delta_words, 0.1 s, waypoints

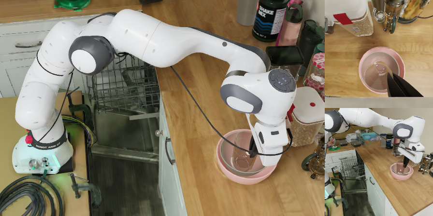R 275 1021 714, -3 99 10, 16 11 -98, 6. Camera 1436, 0 75 66, 100 0 0

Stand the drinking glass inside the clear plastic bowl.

R left 3 down 2 away 4 tipaway 0 close 6
